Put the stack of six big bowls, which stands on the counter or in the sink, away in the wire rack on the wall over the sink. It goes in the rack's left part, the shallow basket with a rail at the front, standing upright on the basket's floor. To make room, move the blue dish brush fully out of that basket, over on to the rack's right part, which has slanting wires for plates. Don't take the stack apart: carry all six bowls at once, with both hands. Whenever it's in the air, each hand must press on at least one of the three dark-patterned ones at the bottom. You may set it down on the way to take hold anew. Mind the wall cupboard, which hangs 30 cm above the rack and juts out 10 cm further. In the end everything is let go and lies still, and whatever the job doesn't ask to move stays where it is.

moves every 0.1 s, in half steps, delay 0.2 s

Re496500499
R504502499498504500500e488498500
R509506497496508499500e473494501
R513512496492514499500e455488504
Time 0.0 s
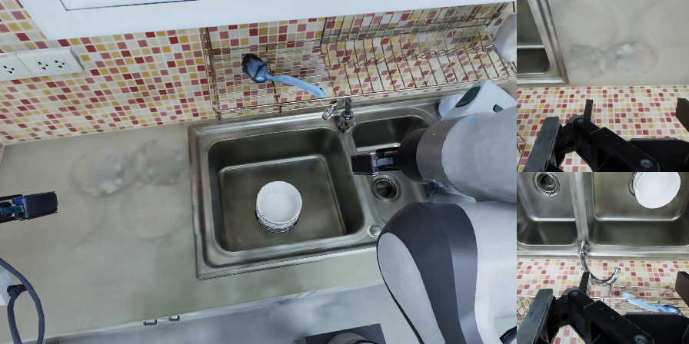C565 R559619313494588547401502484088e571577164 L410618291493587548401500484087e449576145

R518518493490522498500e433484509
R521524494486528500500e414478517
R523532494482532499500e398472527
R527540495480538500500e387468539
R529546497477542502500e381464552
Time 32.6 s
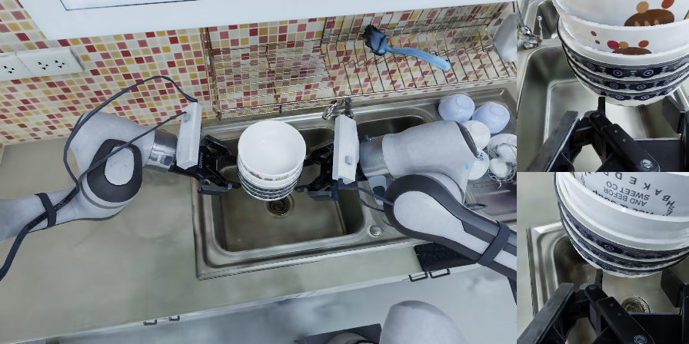C565 R527665326426566512514498599064e637605220 L493663327582558503503500400064e378585236

R459322505501496543500 L586328505495522471500
R468324521500496545500e518560526 L594326521496522467500
R476328532501496543500e516548537 L602326532494522464500
R481332539503496541500 L605324539492522464500
R480342545503492539500 L602328541492520464500
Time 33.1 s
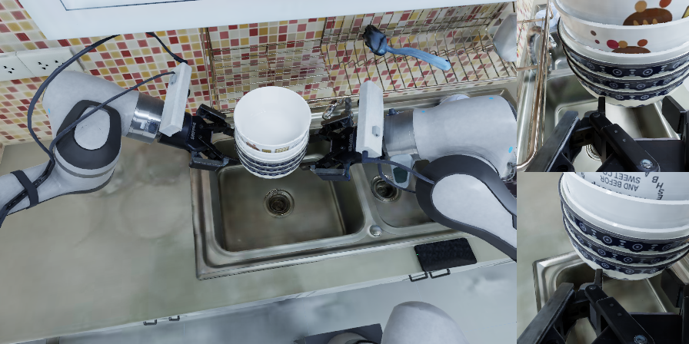C565 R527643329420557516518498598064e639610215 L494643332585552499498501400064e379583233

R477350549503490539500 L598332542492520464500
R474370554502484537500e506518590 L594352543492514466500
R469388560502478535500e500512604 L590368544491510468500
R466416567503470529500 L583396545492502474500
R460442574504464523500 L579416549494496479500
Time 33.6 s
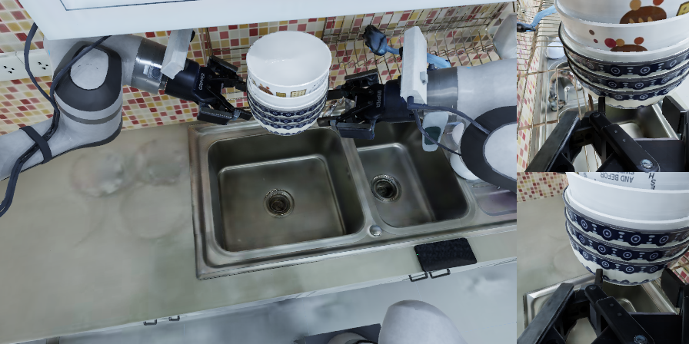C565 R534621342413543522524500597064e640613221 L501623347590543495494502400064e385584245

R455470581502458521500 L574438554495488485500
R452486589503454519500 L573452560496482489500
R451492591503452519500e449510676 L572460562497478493500
R452492589502450521500e432508677 L574462564499476496500
R451492579503452517500 L577464558498476500500
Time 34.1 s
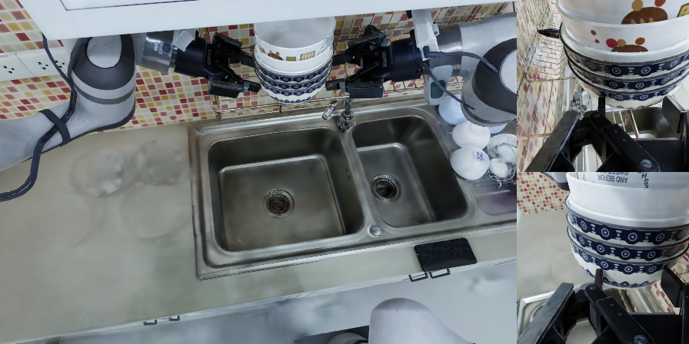C565 R537617363407536510511502599064e637615244 L505620363591540505505500400064e392586254

R451490571504454513500 L578464554497478504500
R450486550505458507500 L577464544497482508500
R449482536506462503500 L575464534496486509500
R447484513507468497500 L576466520498492514500
R446488495508472489500 L574470507497496516500
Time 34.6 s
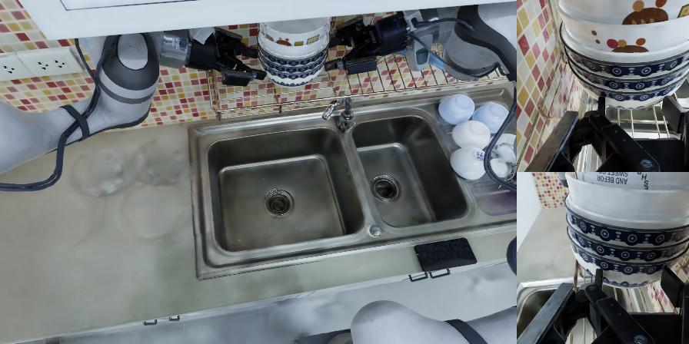C565 R539624381406534493494503600064e627617269 L506626377587545519522499402064e398585258

R445494480512478480500 L574474495497500518500
R444498470511480473500 L575476489497502520500
R445504464511482473500 L572478484495504519500
R448508462508482475500 L568478484495506517500
R451510465508482479500 L562478483498508514500
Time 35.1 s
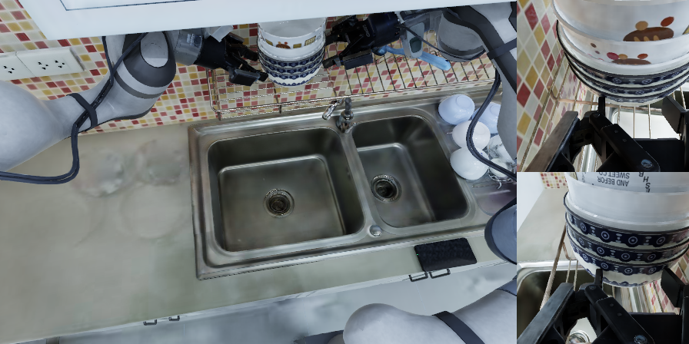C565 R539631388411544488488502599064e618615279 L506634382577559523529499404064e409579260

R455516466505484481500 L554482483498508512500
R463522469505484483500 L542492481498506510500
R470528472504484487500 L530502481496506509500
R478524478504486489500 L518504481496506509500
R487518481504488491500 L505506481496506509500
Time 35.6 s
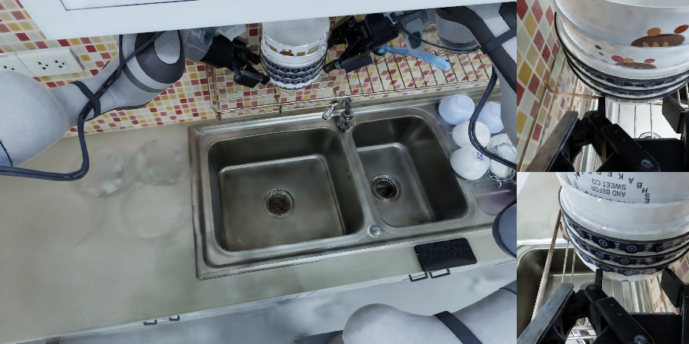C565 R541635388419557489487502599064e616610279 L507636382571567521528500404064e415576260

R495514485506488491500 L499504482496504509500
R502510486506490491500 L493500481496504509500
R504506489505490493500 L491498482497504508500
R508502489505490493500 L489496484497504508500
R508502489505490493500 L488494486499502508500
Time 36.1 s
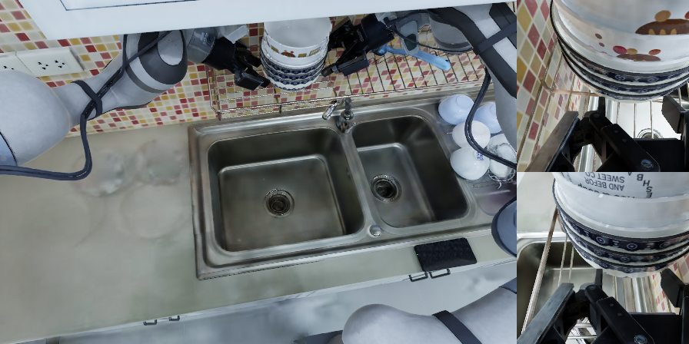C565 R540638388420559488486502599064e616610280 L507638381570568520528500404064e416576260

R508500487505492493500 L490494486499502508500
R508500487505492493500 L490494488499502508500
R508500487505492495500 L490494488499502508500
R508500487503492494500 L490494488499502508500
R508498489503494496500 L490492490499502508500
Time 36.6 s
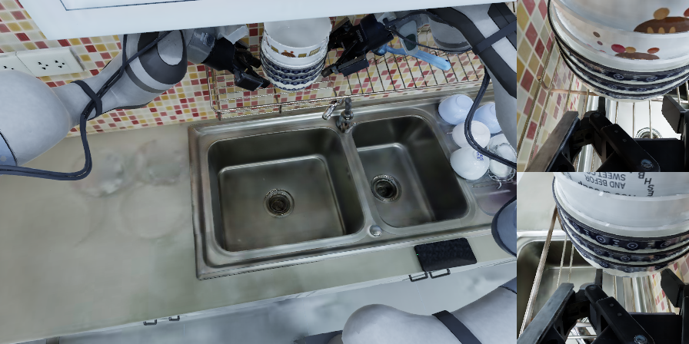C565 R540638388421560488486502599064e615610280 L507638381570569519527499404064e416576260

R506498491 L491494492
R503496494 L492498497
R501496496 L496502501
R501498496 L498506502
L500506502
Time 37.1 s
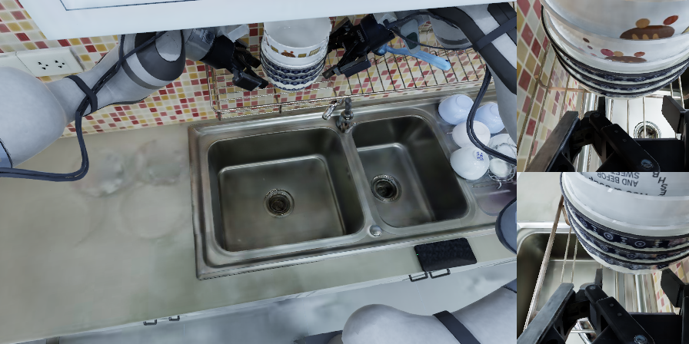C565 R541639387423563487482500598064e615607280 L506637379568571518526500403064e417574258

L502504500
L504502501
L504502501
hold
hold
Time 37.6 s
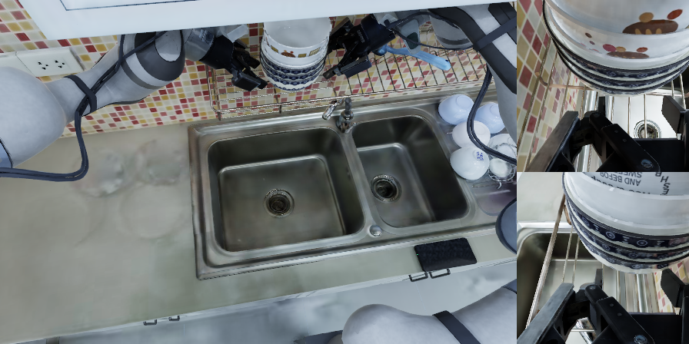C565 R541638387423563486482500598064e615607279 L506637379567572518526500404064e417574258

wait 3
R500498500 L500500502
R502496500 L498498500
R507490497499502504500 L495490495501500496500
R511482494499504506500 L492482490503498494500
R517474483498508514500 L490470474504496489500
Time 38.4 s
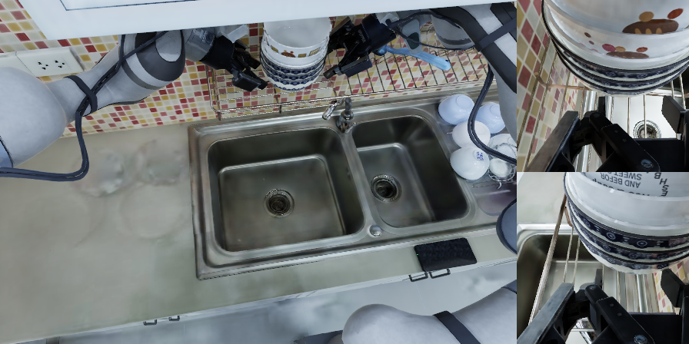C565 R541638387423562486482500598064e616607279 L506638379567572518526500404064e417574258

R522468469496514522500 L489462457505494483500
R528464444497518526500 L489462427506494477500
R534464423497520530500 L483470402508494477500
R541462394495518526500 L474486373509494483500
R547460372496516524500 L467502354508494491500
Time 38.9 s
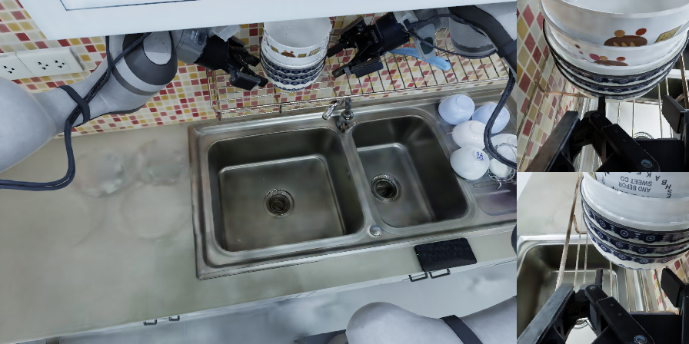C565 R546633383417555490487499599064e621607272 L506631375574564521528498404064e412572253

R543462372497514518500 L463518355507494497500
R540464379498514514500 L463528365504494501500
R522470408498512510500 L469532399504494503500
R509476437496510509500 L478528429504494503500
R493484470497506508500 L489520461
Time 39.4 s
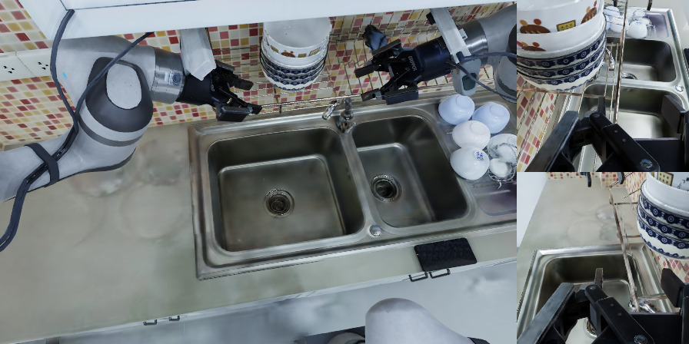C565 R559628361411546495494499600064e635610248 L502627351580555523529498404064e400565235

R485488493497504506500 L497512481
R481490505497504506500 L499508494
R484488509497504506500 L500504498
R486488510497506506500 L498504500
R488488510497506506500 L498506498
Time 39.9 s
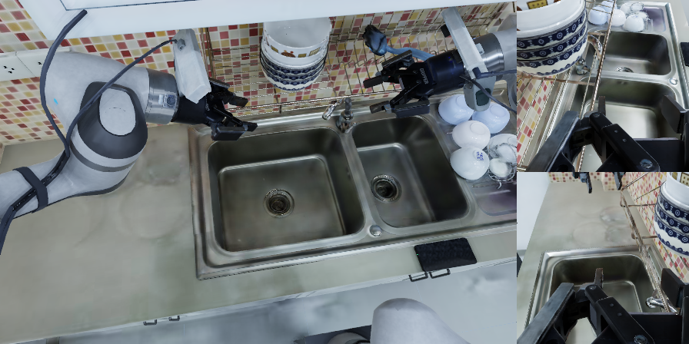C565 R560627354411545496495499600064e638610239 L500630345579556525530499405063e398564228

R491490506497504504500 L496506497
R493494503 L496506499
L498504502
L497504504
R502506502 L499502504
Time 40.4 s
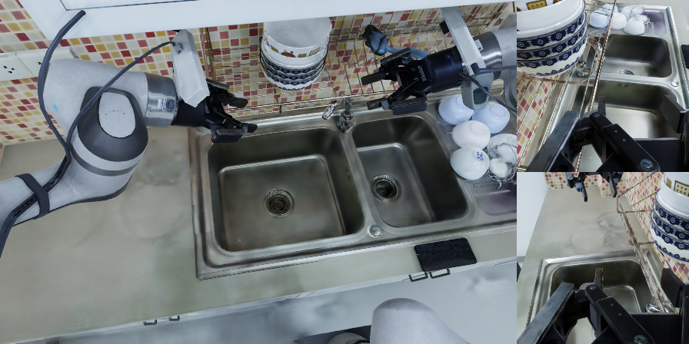C565 R559625355409542497497500600064e638612239 L500630344580554526531500405063e398563227

R502506502
R502506502
R502504500
L499496504
L499494504
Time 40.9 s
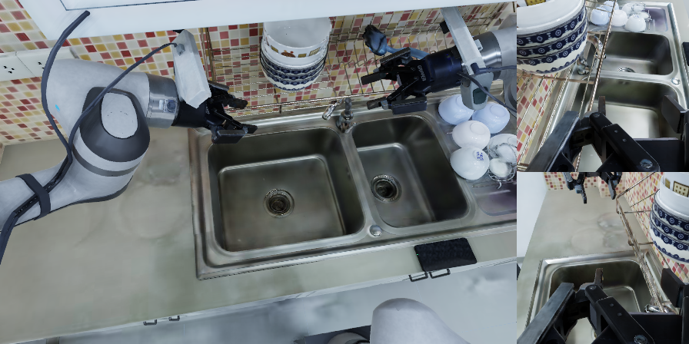C565 R559625355409542498498500600064e638613239 L500631344579556526531500405063e399563227

L500496502
hold
hold
hold
hold
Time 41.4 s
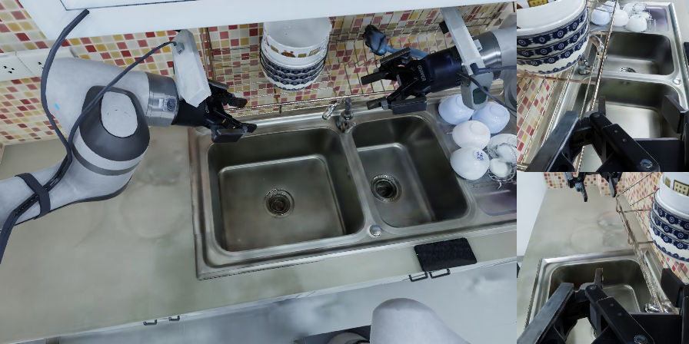C565 R559625355410543498498500600064e638613239 L500630344579556527532501405063e400563227

hold
hold
hold
hold
hold
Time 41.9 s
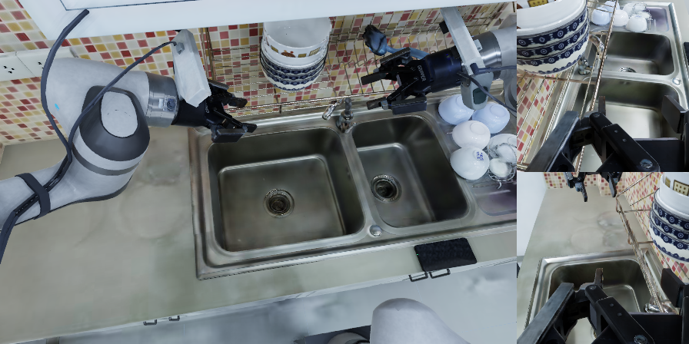C565 R559625355410543498498500600064e638613239 L500630344579556527532501405063e400563227

hold
hold
hold
hold
hold
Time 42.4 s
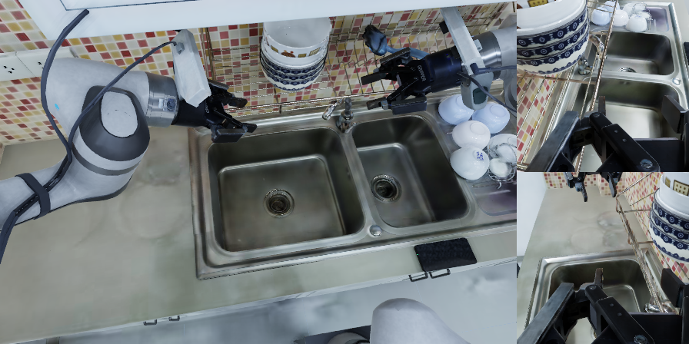C565 R559625355410543498498500600064e638613239 L500630344579556527532501405063e400563227

done
